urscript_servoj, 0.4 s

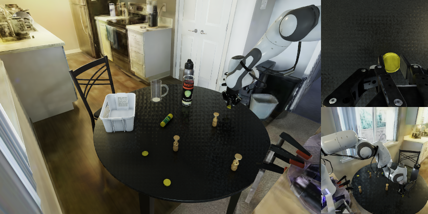R joints -27 77 0 -75 -16 156 -101, 600 -335 58, 1 -16 -99, -100 2 -1, 30. Camera 90 678 722, 65 -52 -55, -63 -78 1
servoj([-0.4793, 1.3465, -0.0075, -1.3030, -0.2770, 2.7160, -1.7662])
rq_move(167)

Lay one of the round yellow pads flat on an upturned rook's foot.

servoj([-0.3529, 1.1433, -0.0555, -1.6127, -0.2967, 2.8050, -1.6277])
rq_move(254)
